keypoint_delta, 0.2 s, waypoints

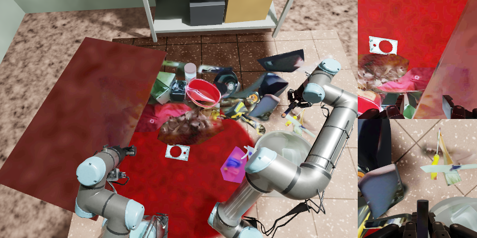R 548 998 497, -6 100 -7, 70 -1 -71, 19. L -310 837 235, 0 87 49, -100 -1 1, 61. Camera 1266, -7 91 40, 100 8 0

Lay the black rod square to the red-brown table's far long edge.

R387469478518501492491502518 L528495514496500500505500500
